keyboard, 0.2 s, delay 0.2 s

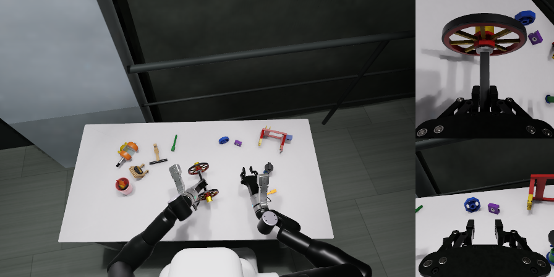R 178 1134 424, -18 26 95, 97 17 14, 27. L -27 1168 382, 29 72 63, 78 -56 28, 12. Camera 1277, 0 89 46, 100 0 0

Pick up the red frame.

R> d21 f4 w17 k5 e2 l1 x1 L> a2 f1 s2 e3 j5 x12
